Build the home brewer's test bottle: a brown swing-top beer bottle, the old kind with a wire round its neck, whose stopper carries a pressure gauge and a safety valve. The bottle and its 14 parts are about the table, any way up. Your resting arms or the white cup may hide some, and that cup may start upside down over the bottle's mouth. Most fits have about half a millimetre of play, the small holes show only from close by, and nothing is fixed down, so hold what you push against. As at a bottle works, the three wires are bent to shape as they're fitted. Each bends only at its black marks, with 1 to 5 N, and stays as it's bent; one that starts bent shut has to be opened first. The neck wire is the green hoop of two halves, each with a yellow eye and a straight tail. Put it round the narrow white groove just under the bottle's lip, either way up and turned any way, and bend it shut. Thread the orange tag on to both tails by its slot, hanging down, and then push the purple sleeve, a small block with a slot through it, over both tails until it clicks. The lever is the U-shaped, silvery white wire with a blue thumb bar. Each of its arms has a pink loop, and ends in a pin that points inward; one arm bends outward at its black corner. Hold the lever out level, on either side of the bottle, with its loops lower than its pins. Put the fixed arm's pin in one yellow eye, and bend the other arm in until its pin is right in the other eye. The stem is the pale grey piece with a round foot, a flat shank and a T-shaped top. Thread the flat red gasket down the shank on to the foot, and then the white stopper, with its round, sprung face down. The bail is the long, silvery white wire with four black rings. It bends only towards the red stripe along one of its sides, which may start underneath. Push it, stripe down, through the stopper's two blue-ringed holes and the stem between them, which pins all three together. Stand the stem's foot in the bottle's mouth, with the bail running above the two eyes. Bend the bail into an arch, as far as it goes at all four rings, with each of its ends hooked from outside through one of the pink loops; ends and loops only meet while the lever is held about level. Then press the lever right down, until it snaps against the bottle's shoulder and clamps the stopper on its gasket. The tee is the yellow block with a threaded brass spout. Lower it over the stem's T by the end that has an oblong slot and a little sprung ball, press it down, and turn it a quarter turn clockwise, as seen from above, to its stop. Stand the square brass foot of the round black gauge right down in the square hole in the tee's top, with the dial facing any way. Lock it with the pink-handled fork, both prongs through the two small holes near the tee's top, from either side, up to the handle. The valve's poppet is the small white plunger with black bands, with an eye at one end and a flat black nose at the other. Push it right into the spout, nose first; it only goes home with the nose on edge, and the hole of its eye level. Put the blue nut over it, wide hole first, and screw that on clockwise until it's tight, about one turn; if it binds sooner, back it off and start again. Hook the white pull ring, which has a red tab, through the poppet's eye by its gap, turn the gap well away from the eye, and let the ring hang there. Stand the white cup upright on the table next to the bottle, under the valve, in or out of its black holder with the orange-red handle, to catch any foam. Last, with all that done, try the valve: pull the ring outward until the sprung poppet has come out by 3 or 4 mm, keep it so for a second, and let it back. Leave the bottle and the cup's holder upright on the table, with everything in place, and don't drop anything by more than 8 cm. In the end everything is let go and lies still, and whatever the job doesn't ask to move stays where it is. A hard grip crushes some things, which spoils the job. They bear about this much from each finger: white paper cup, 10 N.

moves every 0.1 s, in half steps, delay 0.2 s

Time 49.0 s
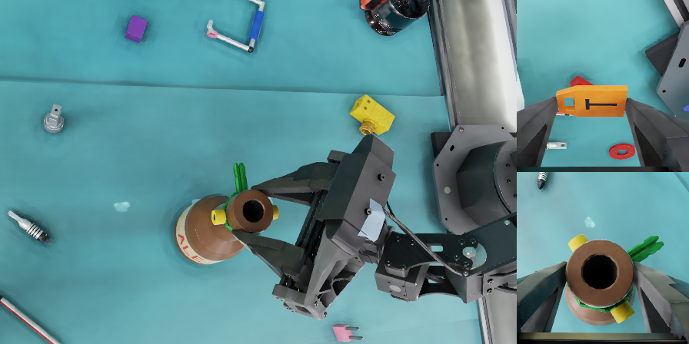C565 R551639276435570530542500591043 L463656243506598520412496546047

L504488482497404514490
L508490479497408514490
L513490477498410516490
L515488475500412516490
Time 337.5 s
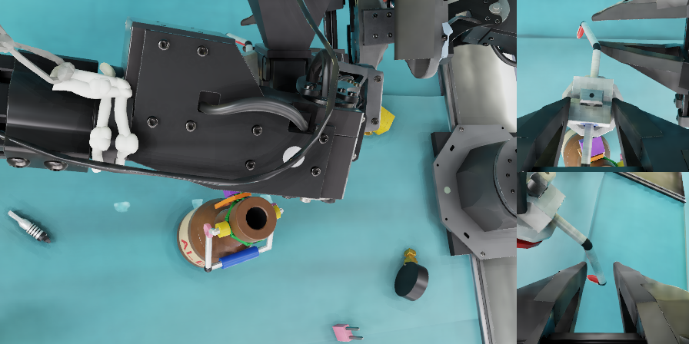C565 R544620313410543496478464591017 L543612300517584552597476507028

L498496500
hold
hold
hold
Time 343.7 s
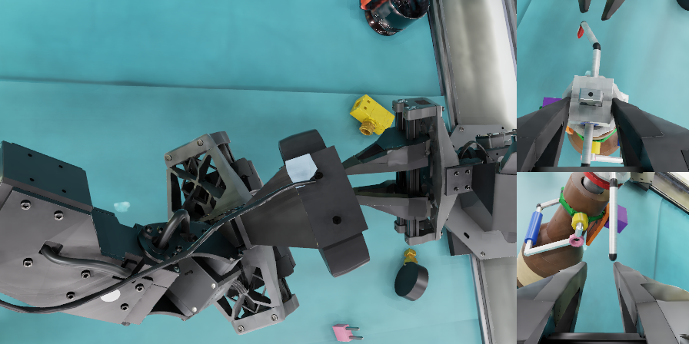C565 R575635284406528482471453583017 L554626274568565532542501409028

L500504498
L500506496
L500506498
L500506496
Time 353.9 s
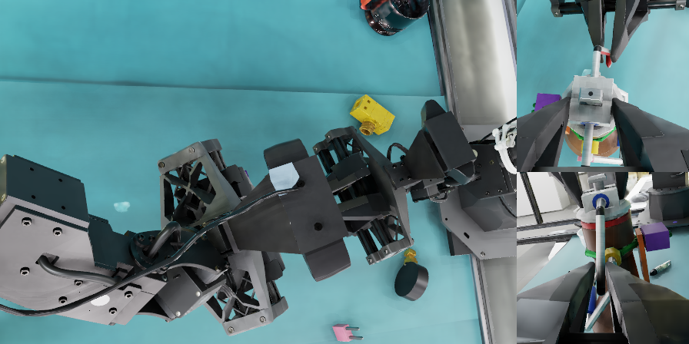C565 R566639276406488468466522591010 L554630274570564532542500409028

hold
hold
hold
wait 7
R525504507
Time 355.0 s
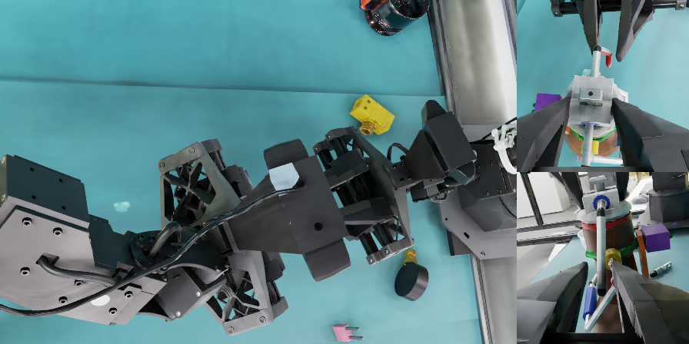C565 R566639276406488468466522591016 L554630274570564532542500409028

R553504516
R568508519496500498500
R572506520490500495500
R548526505468496482500
R521548492445492468500
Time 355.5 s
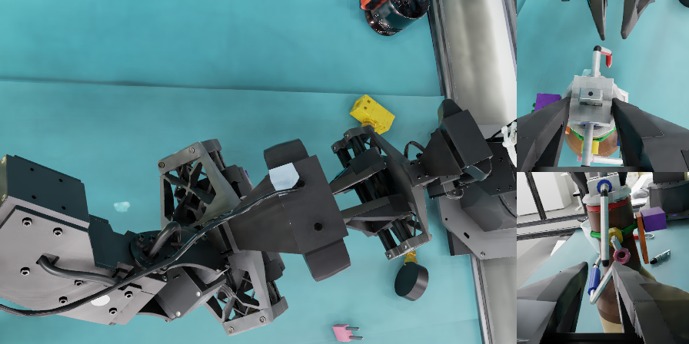C565 R575641278406489467466523591016 L554630274570564532542500409028

R492562483442492462500
R479562474446494464500
R451538467466496476500
R431518466485498490500
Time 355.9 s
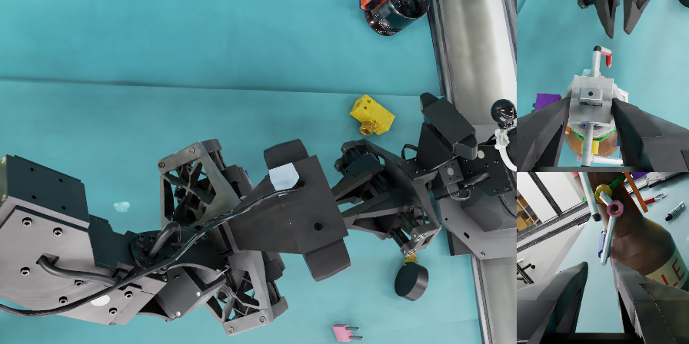C565 R577651277406498467472560575016 L554630274570564532542500409028

R450506479
R475500489
R490498495
R494498497
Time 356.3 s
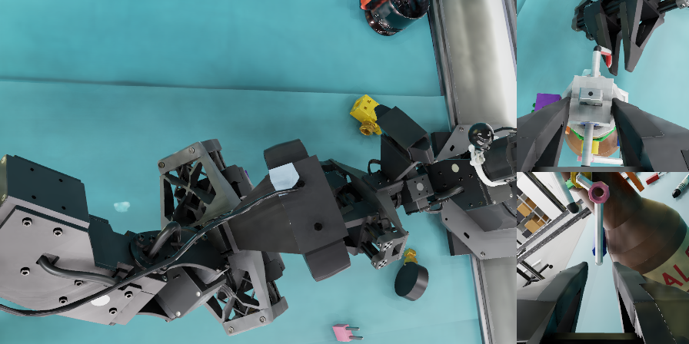C565 R569653273406500466474565571016 L554630274570564532542500409028

R496496496
R496496496
R496496496
hold
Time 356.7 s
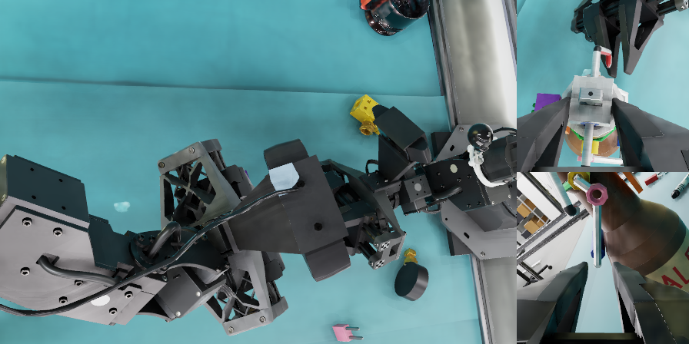C565 R569653273406500466474565571016 L554630274570564532542500409028

hold
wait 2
R488498497
R479498492
R473498489
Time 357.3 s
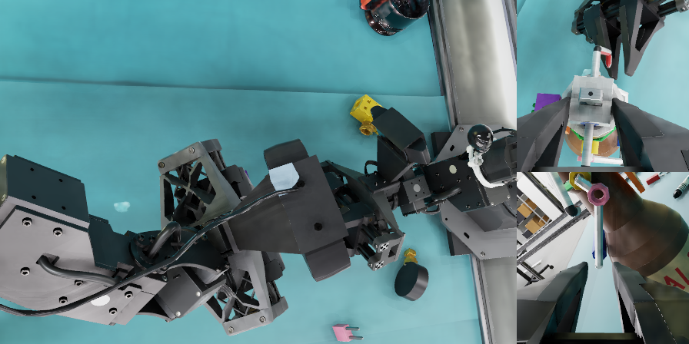C565 R568653273406500466474566571016 L554630274570564532542500409028

R471498489
R475498491
R477498491
R489494487488500495500
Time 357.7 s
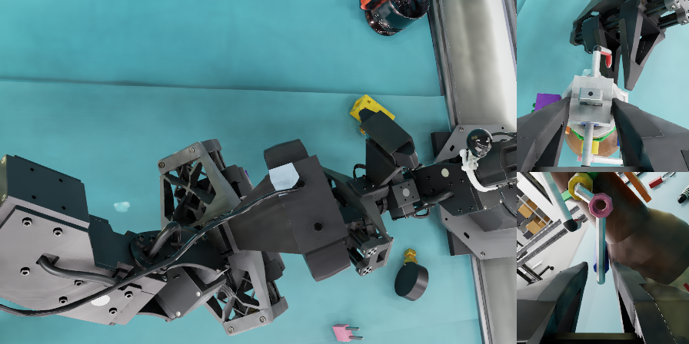C565 R564653271406499466474566571016 L554630274570564532542500409028

R498488484479500492500
R504482482467500488500
R506478483459500488500
R506478485455500485500
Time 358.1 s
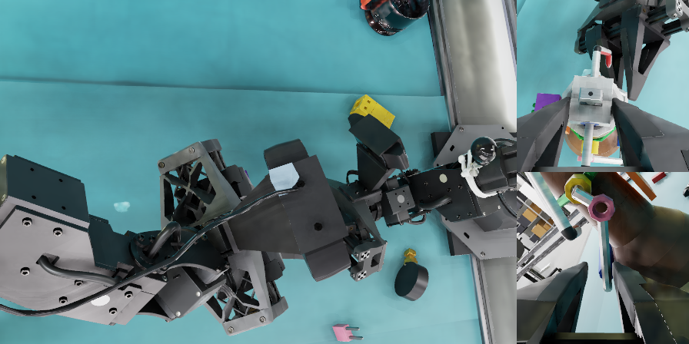C565 R562652269406501466477573564016 L554630274570564532542500409028

R507478487455498485500
R507478489458500483500
R509480491458500483500
R509480491458500483500
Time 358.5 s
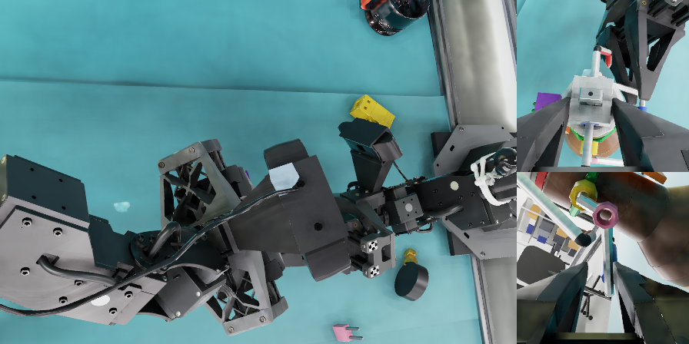C565 R562648266406499466485590540016 L554630274570564532542500409028

R509480495456500483500
R507478495456498483500
R506478497457500485500
R506482499465500486500
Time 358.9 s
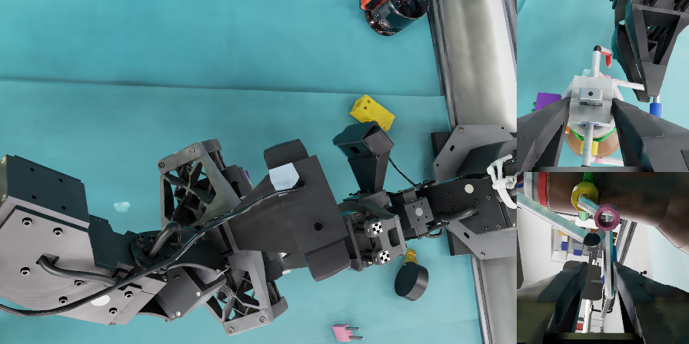C565 R563645264406499466495599511016 L554630274570564532542500409028

R506486499471500489500
R506494501483500492500
R504500498490500497500
R504504498494498497493
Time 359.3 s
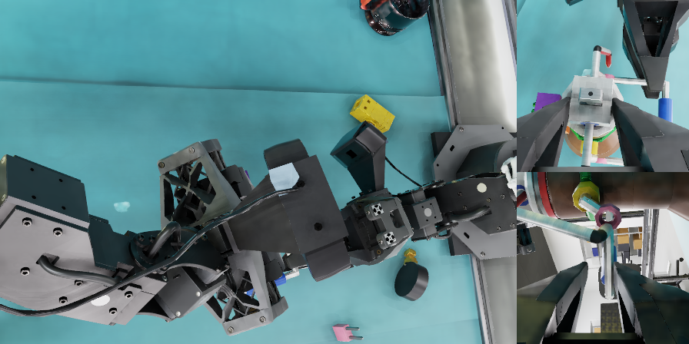C565 R563641264406499466503599489016 L554630274570564532542500409028

R504504498494500497493
R506506501
R506508501
R504506500
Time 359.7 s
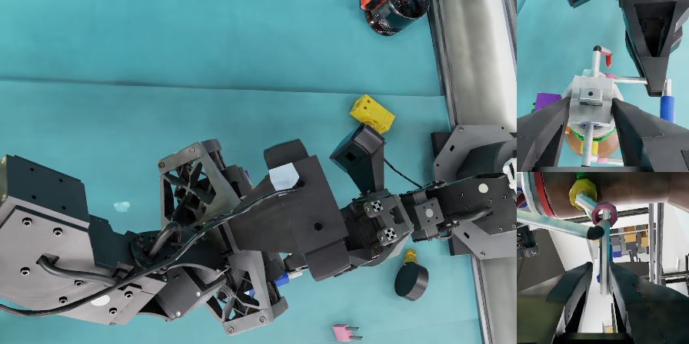C565 R563641263406499466505599484009 L554630274570564532542500409028

R504506500
R504506502
R502504500
R500504500
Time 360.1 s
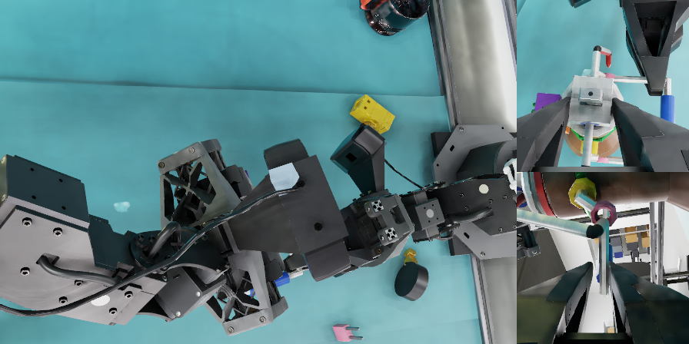C565 R564641263406499466505599483009 L554630274570564532542500409028

hold
hold
hold
hold
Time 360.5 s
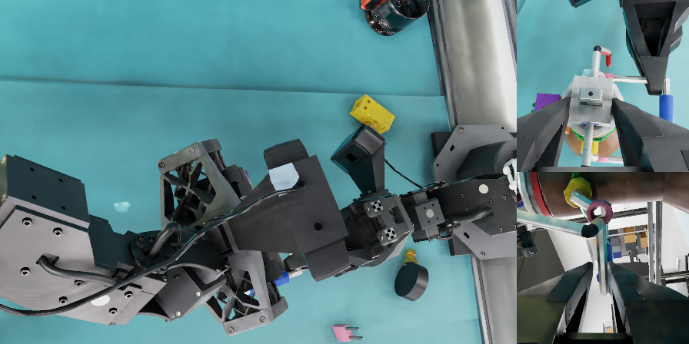C565 R564642263406499466505599484009 L554630274570564532542500409028

R500502500502498500491
R500502500502498500491
hold
hold
hold
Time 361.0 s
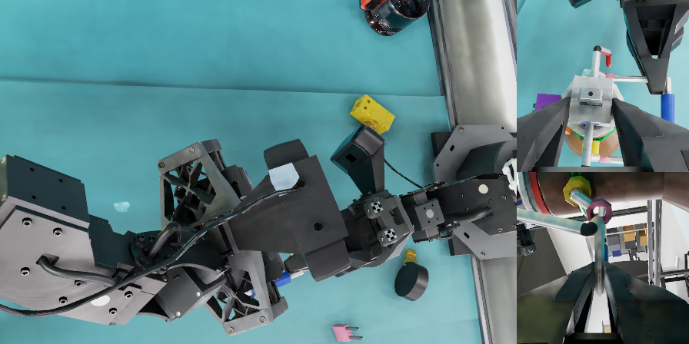C565 R564642263406500465505599484002 L554630274570564532542500409028

hold
hold
hold
hold
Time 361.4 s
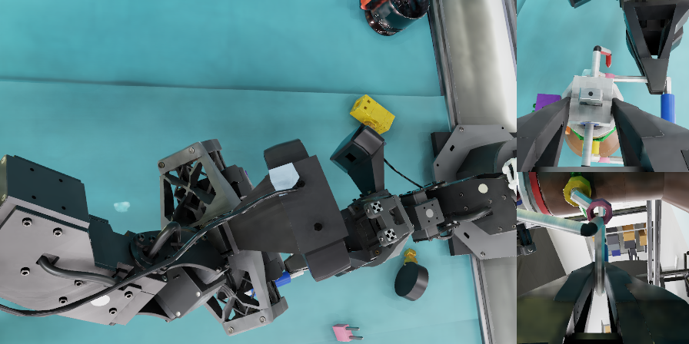C565 R564642263406500465505599484002 L554630274570564532542500409028

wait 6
L500500500500500500515
L500498500500500500515
L500500500500500500513
L499500506
L501498508
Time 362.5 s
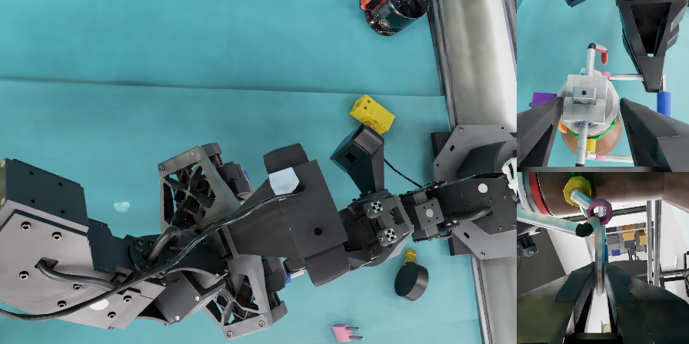C565 R564642263406500465505599484002 L554630273570564532541500409041

L501500508
L501500506
L500498504
L500498504
L500500504
L500500504
L500500504
L502498504
L500498504
L500498504
hold
L483478494
L465456484
L466438478500502500500
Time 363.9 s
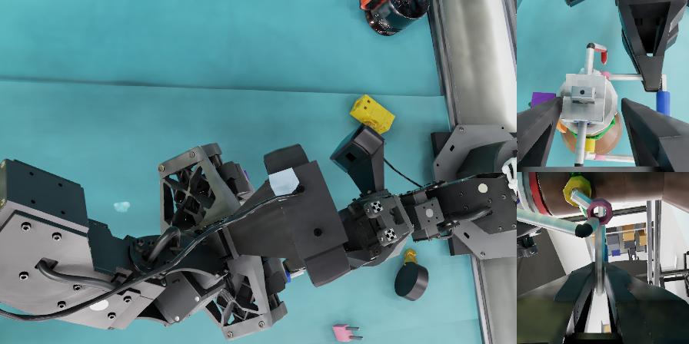C565 R564642263406500465505599484002 L554630273570564532542500409041

L481424470498508498500
L490446443490524501500
L495468417480534502500
L491488376468550501493
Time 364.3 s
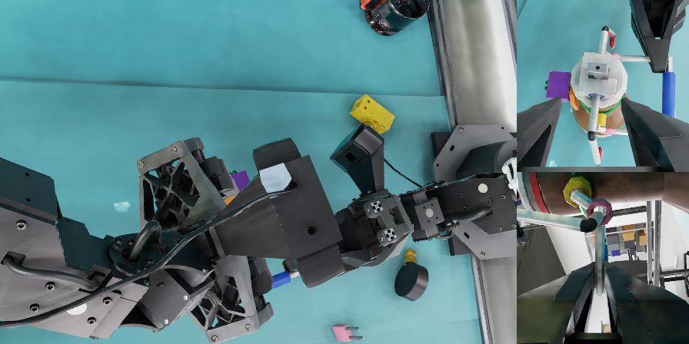C565 R564642263406500465505599484002 L548626271565570530540502408042

L488498346458562495493
L487492340454562483492
L488482346451554471495
L501468401459524453493
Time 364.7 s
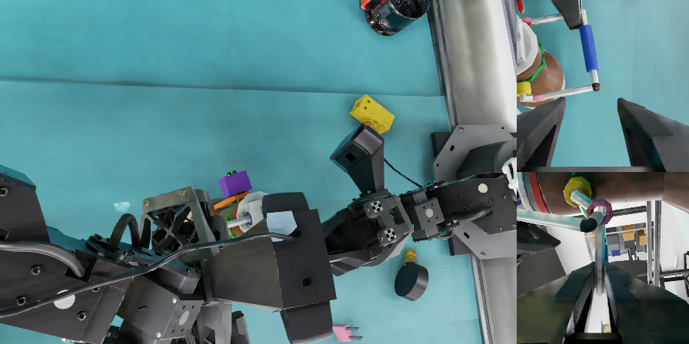C565 R564642263406500465505599484002 L546629253567574498512486402035

L511462453464498444495
L508460505476480439494
L500464516489482457500
L496464538495472457500
